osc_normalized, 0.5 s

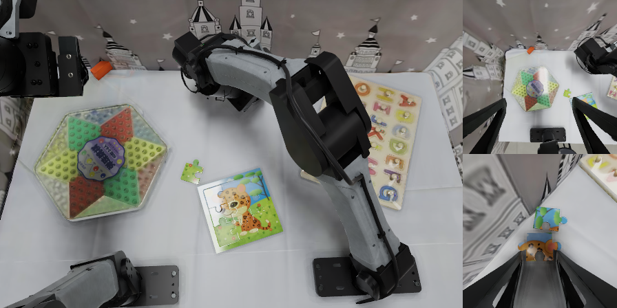R 427 -36 14, 38 -49 -78, -80 -60 -2, 51. L 271 271 314, 47 0 -88, 0 -100 0, 98. Camera 10 38 684, 35 -3 -94, -4 -100 1

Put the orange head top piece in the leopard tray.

[0.002, -0.005, 0.010, -0.018, -0.004, 0.002, 0.30, 0.000, 0.000, 0.000, 0.000, 0.000, 0.000, -1.00]
